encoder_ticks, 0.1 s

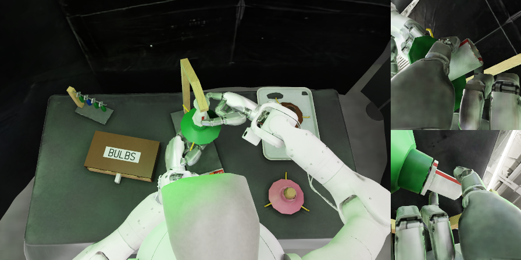R joints 62 -48 27 97 -47 12 -2, 460 1 325, -27 94 -21, -95 -23 21, 45, tips -53 -67 200, -49 -122 200, -26 -78 97, -6 -80 91, 13 -86 81. L joints 16 -23 42 108 -110 -44 -35, 460 3 205, 64 -74 -21, 74 67 -11, 39, tips -48 74 196, -48 124 197, -25 79 97, -4 81 92, 15 86 82. Camera 48 38 1169, 40 -2 -92, -3 -100 0
2755,1507,2355,3149,1514,2186,2023,45,-53,-67,200,-49,-122,200,-26,-78,97,-6,-80,91,13,-86,81,2229,1782,2530,3276,800,1553,1646,39,-48,74,196,-48,124,197,-25,79,97,-4,81,92,15,86,82

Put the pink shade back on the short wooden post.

2755,1507,2355,3149,1514,2186,2023,48,-52,-68,200,-49,-122,199,-26,-77,97,-6,-80,91,13,-87,81,2219,1790,2540,3275,795,1565,1647,27,-48,74,196,-48,124,197,-25,79,97,-4,81,92,15,86,82
